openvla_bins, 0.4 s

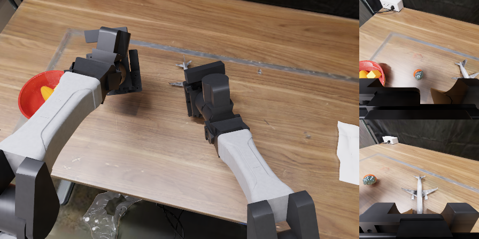R 50 -56 862, -25 -50 83, 96 -26 13, 40. L -156 -83 803, -9 -21 97, 99 -12 6, 68. Camera 751, 0 -46 -89

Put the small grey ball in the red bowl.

135 135 91 126 127 128 138 127 125 138 129 128 128 234
